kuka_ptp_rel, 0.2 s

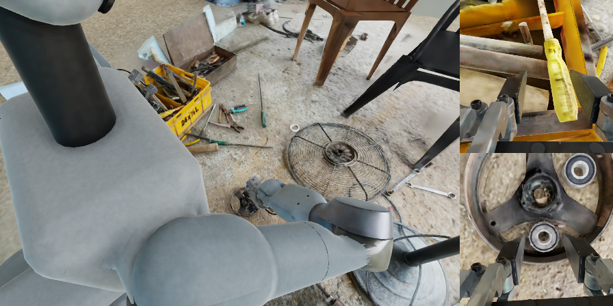R joints 1 71 -97 77 52 -27 -9, 345 -20 16, 1 24 -97, 100 -1 0, 41. L joints 58 13 45 -94 -104 -11 5, 264 625 211, 51 9 -86, 17 -98 0, 44. Camera 24 -265 996, 36 46 -81, 79 -61 0

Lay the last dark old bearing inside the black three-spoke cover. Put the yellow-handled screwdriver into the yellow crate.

R: PTP_REL {A1 0.00, A2 0.00, A3 0.02, A4 0.04, A5 -0.06, A6 0.01, A7 0.07}
R: GRIP(45.0)
L: PTP_REL {A1 -0.24, A2 3.00, A3 0.02, A4 -2.10, A5 -0.80, A6 0.24, A7 0.62}
L: GRIP(55.5)
